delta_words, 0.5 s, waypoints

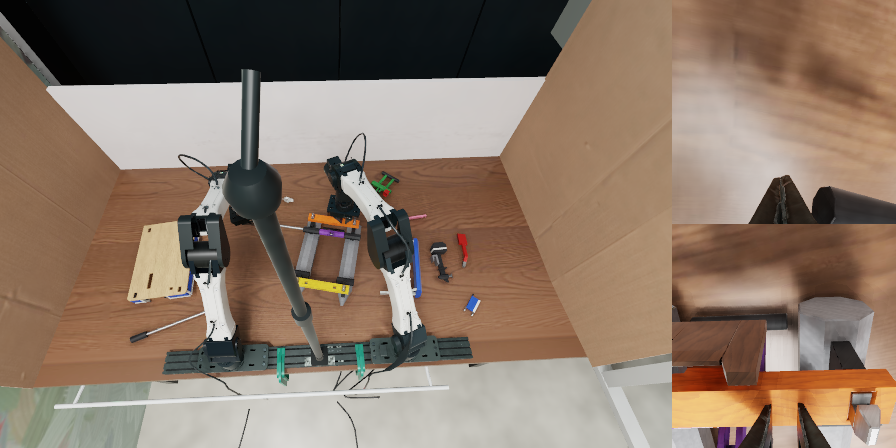R 31 903 559, 0 100 -1, 98 0 -19, 13. L -283 948 575, 15 99 4, 95 -16 26, 2. Camera 1010, 0 86 52, 100 0 0

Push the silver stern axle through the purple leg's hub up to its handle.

R right 6 down 27 near 8 tipnear 4 tipright 2 close 1 L left 2 down 3 away 4 tipaway 3 cw 25 tipright 2 open 1
